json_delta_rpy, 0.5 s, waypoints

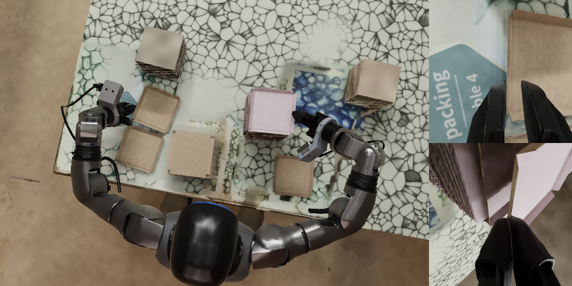R 327 -167 162, 38 67 -63, -4 70 71, 0. L 292 272 45, 46 -37 -81, -19 -93 32, 13. Camera 122 10 1201, 9 1 -100, 17 -99 0

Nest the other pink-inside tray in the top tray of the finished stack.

{"right": {"position": {"x": 4.9, "y": 5.7, "z": -17.9}, "rotation": {"roll": -15.4, "pitch": -0.9, "yaw": 1.0}}, "left": {"position": {"x": 11.7, "y": -6.6, "z": -26.4}, "rotation": {"roll": 0.1, "pitch": 0.0, "yaw": 0.1}, "grip": 0.17}}
